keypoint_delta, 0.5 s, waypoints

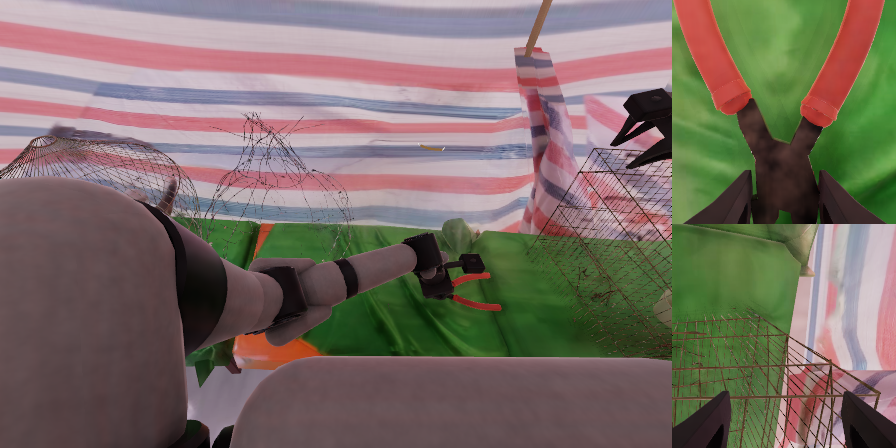R 546 269 449, -19 95 26, -4 -28 96, 53. L 267 613 356, 44 90 1, 2 0 -100, 31. Base. Camera 735, 0 72 69, 100 -1 0

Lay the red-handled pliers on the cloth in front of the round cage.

R500500500500501496500499504 L325499433494501528495502465 B500500500
